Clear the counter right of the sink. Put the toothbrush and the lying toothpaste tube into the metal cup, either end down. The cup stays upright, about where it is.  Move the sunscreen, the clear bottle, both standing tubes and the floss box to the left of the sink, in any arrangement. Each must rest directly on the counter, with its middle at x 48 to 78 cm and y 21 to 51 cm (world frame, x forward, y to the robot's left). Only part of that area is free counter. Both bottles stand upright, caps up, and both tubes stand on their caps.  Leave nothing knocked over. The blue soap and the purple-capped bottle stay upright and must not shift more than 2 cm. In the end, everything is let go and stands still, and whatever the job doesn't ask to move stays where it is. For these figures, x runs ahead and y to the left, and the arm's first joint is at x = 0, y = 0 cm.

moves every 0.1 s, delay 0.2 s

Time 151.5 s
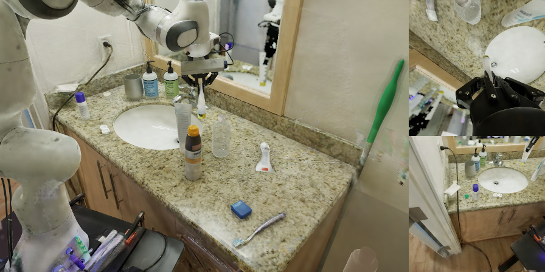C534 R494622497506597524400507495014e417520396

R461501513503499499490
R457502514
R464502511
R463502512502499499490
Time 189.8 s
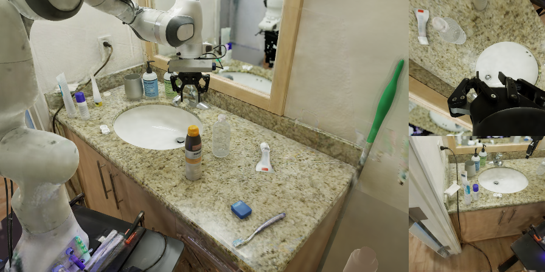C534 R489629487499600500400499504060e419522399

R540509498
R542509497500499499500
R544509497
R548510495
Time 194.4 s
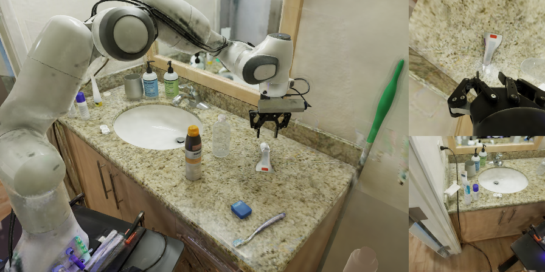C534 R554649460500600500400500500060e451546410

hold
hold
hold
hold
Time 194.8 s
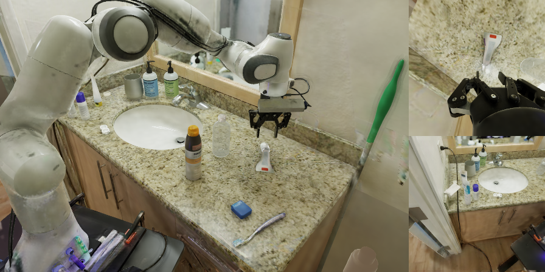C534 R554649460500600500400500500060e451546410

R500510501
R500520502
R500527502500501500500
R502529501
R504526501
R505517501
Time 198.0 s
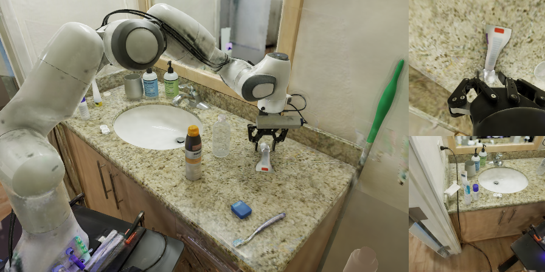C534 R554664460499600500400499501056e454552413

R499500499500500500460
R499500499500500500464
R499500499500500500469
R499500499500500500469
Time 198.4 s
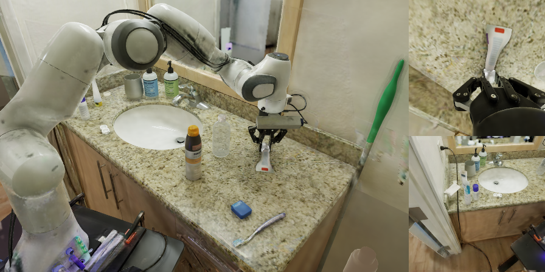C534 R554664460499600500400499501030e454552413

R499500499500500500469
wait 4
R499494499
R499487499
R499477499
R499468499
R498464499
R496465497
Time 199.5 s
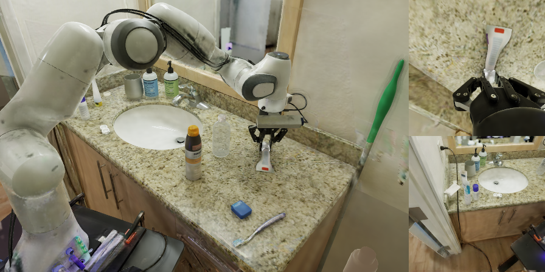C534 R555662461500600501400500501030e454551412

R495473495
R496482494
R496489493497500501490
R496493493497500501490
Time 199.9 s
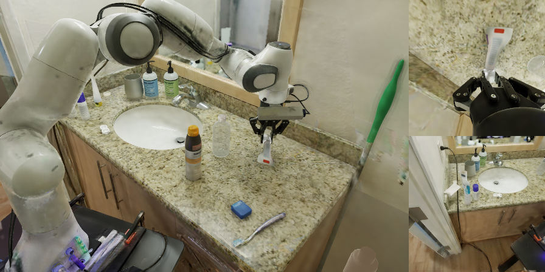C534 R555655462500600503400500501030e453549411

R496494493497500501490
R496494493497500501490
R496494493497500501490
R496494493497500501490
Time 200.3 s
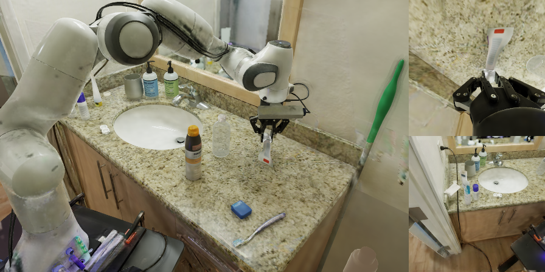C534 R555654462500600503400500501030e453548411

R497494493497500501490
R498494495
R498495497
R499496498
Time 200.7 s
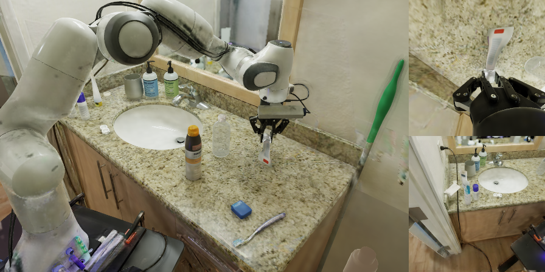C534 R554654461499600502400499501030e453548411

R499498499
R499498499
R499498499
R499498499
R499498499
R499498499
hold
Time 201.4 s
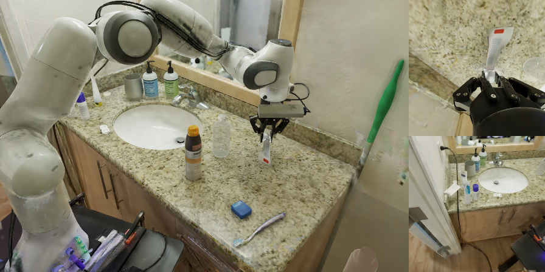C534 R554653460499600501400499501030e452548411

hold
hold
hold
hold
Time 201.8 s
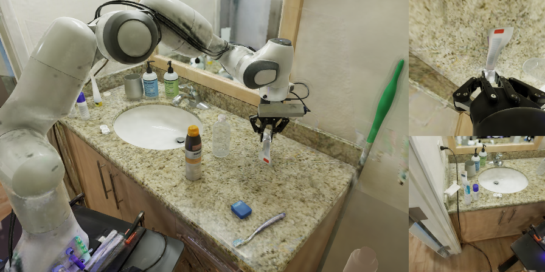C534 R554653460499600501400499501030e452547411

hold
hold
hold
hold
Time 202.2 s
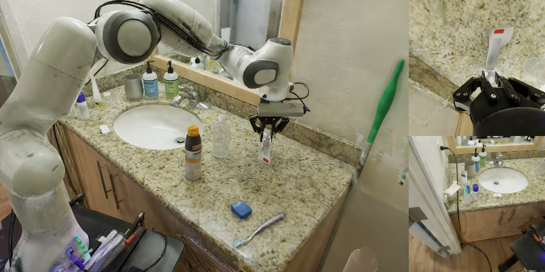C534 R554653460499600500400499501030e452547410

R500487500
R500474500
R500456501
R501443502
R500435503501501499490
R498432505
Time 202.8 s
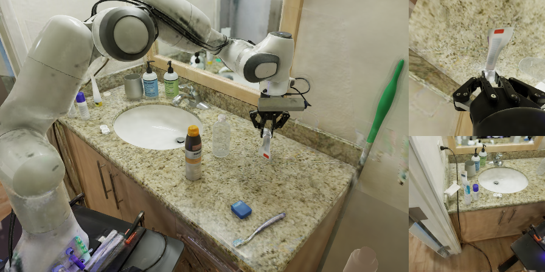C534 R553644460499600500400499501030e450544409

R487435513502501499490
R478437520502501499490
R470452526
R466466529502501499490
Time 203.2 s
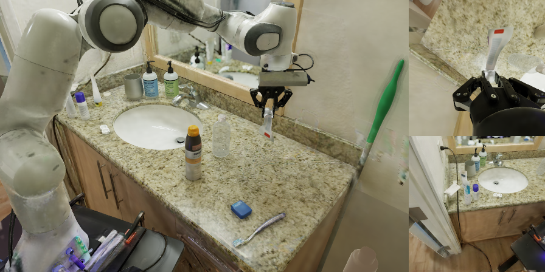C534 R551623462500600502400500503030e445538406

R465477529
R472489521
R470494520502500499490
R468495521
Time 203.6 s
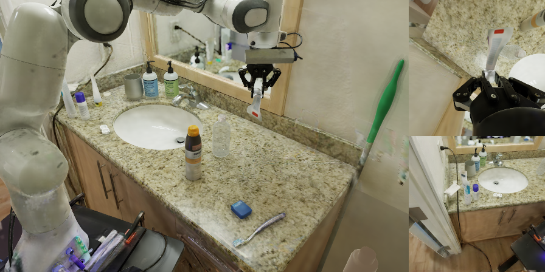C534 R541612471501600503400501504030e439533405

R464495526503500499490
R470495524503500498490
R469495525504500498490
R468496526505501498490
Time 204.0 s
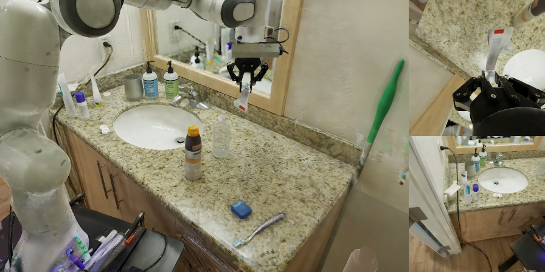C534 R532611476500600503400500505030e435530404

R465497529505501498490
R471497524504500498490
R470498525504500497490
R469498526505500497490
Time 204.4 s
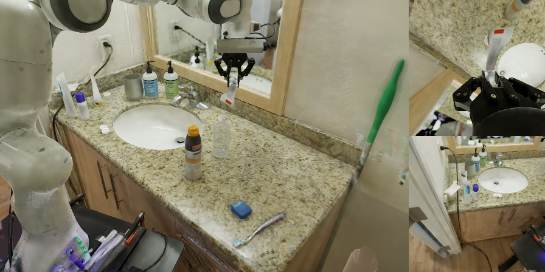C534 R523609483501600505400500506030e431528403

R465498529506501497490
R471498524505500498490
R470498525505500498490
R469499526506500498490
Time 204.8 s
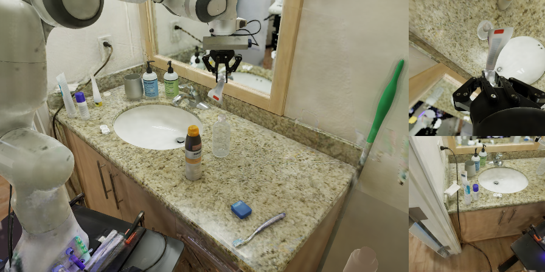C534 R511608492502600508400501507030e426525402

R466499530506501497490
R472500525505501498490
R470500526505501498490
R470500527506501498490
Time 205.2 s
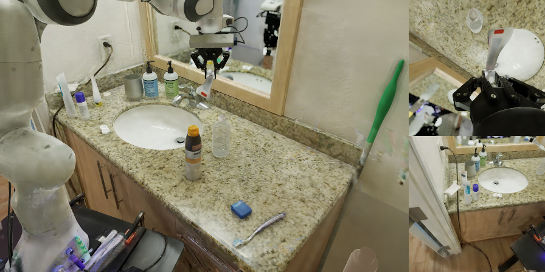C534 R503608498503599511400502507030e423524401

R467500529507501497490
R472499524506500497490
R470499525506500497490
R469499526506500498490
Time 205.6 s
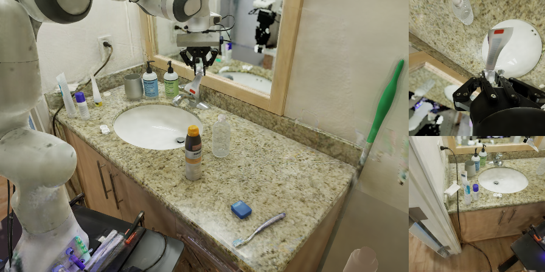C534 R494608506504599515400503509030e421523401

R466499530507501498490
R473499525506501498490
R472500526506501498490
R471500527507501497490
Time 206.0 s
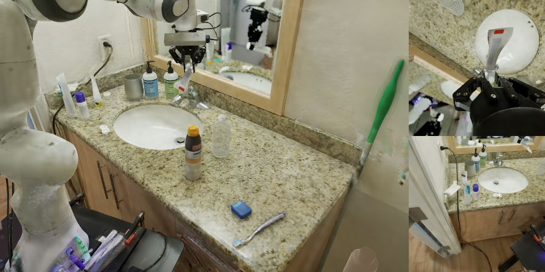C534 R484608513505598519400503509030e418522401

R467499530508501497490
R472499525507500498490
R470499525507500498490
R470499526507500498490
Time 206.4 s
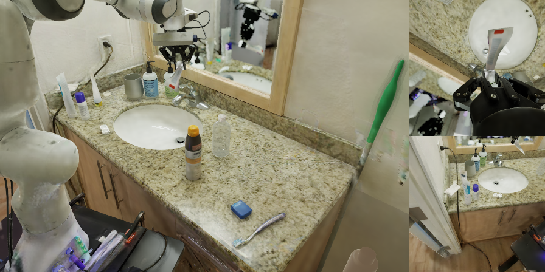C534 R474608521507597523401504510030e416522401

R467499529507501498490
R472499524506501498490
R471499526507501498490
R471499528508501498490
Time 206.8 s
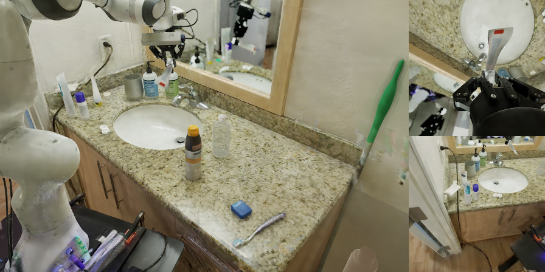C534 R463607529508595529401505511030e413522402

R468500531508501498490
R473501527507500498490
R472501528507500498490
R471501531508501498490
